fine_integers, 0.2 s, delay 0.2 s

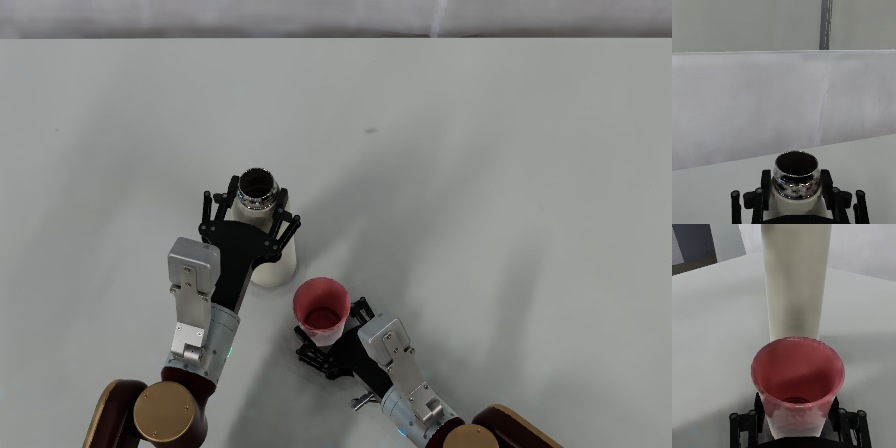R 428 85 31, 72 64 -28, 67 -74 0, 57. L 511 158 200, 96 -27 0, -27 -96 0, 48. Camera 86 64 1043, 42 1 -91, 2 -100 0
42816,8491,3077,-20686,-7936,-15584,5714,51112,15842,19960,20738,-2849,20775,4777

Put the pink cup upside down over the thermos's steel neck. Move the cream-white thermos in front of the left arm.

42764,8472,5278,-20649,-7930,-15604,4425,51120,16096,21749,20788,-2844,20701,3230
